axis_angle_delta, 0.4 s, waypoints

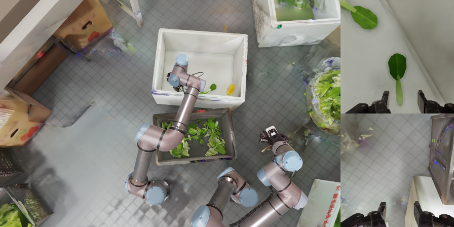R 371 -346 432, 48 -2 -88, 2 100 -1, 48. L 718 139 89, -31 6 -95, -77 57 29, 48. Camera 259 113 1722, 17 6 -98, 1 -100 -6

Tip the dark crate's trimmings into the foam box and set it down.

right position: 0.0 0.0 0.0
left position: 0.8 0.1 14.1; rotation: -0.42 -0.51 0.76 10.0; gripper: 4.8
